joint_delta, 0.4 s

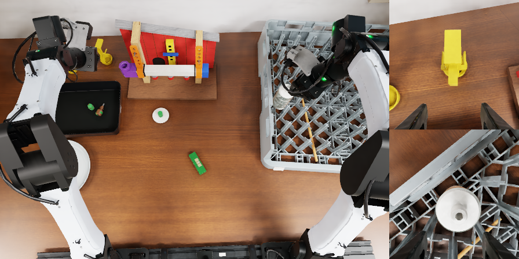R joints -9 117 105 -67 -16 -54, 442 -277 145, 24 24 -94, 72 -70 1, 46. L joints 12 130 110 -31 12 17, 587 330 119, 64 -9 -77, -16 -99 -2, 45. Camera 70 27 792, 36 -1 -93, -4 -100 0

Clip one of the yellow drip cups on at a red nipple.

R500500500500500500501 L492542541504502494500
